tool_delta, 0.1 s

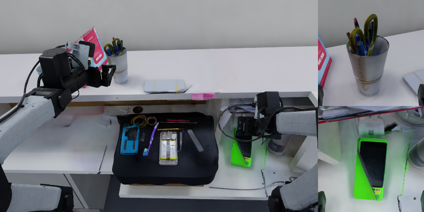R 338 652 571, 11 79 61, 98 0 -18, 98. L -210 397 643, 38 19 91, 92 -1 -38, 98. Camera 872, -2 67 74, 100 3 0

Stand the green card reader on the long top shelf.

R468500530495498504500 L498499501500499500501
